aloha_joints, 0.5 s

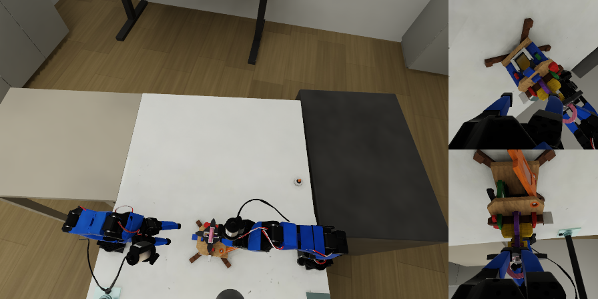R joints 12 -9 -2 59 89, -6 -29 166, 0 69 -72, -100 5 5, 13. L joints -3 -66 47 61 50, -6 122 144, -4 -73 -68, 71 -51 49, 45. Camera -90 -19 824, 47 2 -88, 8 -100 2
[-0.061, -1.148, 0.828, 1.069, 0.880, 0.40, 0.213, -0.162, -0.042, 1.022, 1.552, 0.11]

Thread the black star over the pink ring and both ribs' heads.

[-0.061, -1.148, 0.828, 1.069, 0.880, 0.40, 0.215, -0.146, -0.034, 1.025, 1.554, 0.00]
